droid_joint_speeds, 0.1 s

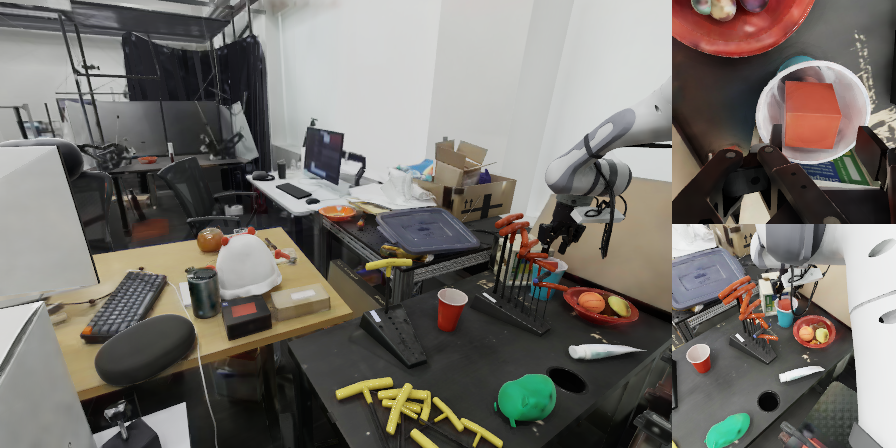R joints -46 57 0 -80 4 143 -19, 514 -532 163, 9 -3 -100, 54 84 3, 57. Camera 251 600 611, 71 -61 -36, -65 -76 1

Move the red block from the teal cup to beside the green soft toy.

[0.01, -0.01, 0.00, -0.01, 0.00, -0.01, 0.00, 0.35]
